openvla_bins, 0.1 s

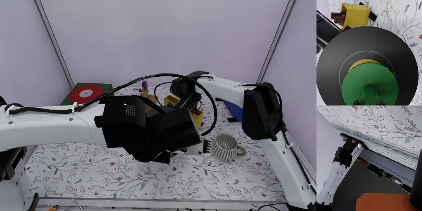R 11 90 653, -70 70 -14, 71 71 2, 20. L 21 90 508, 25 8 97, -11 99 -6, 20. Camera 654, -2 -76 -65

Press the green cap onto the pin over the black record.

128 128 128 128 128 128 0 129 128 128 128 128 128 0
